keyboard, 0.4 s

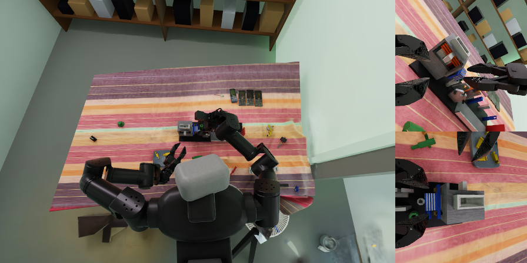R -16 1169 381, -52 86 1, 2 0 100, 51. L -118 1174 268, 37 42 83, 74 40 -54, 32. Camera 1286, -1 96 30, 100 2 0

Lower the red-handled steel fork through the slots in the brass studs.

R> d6 r10 L> a12 r19 s6 k1 q3 l2
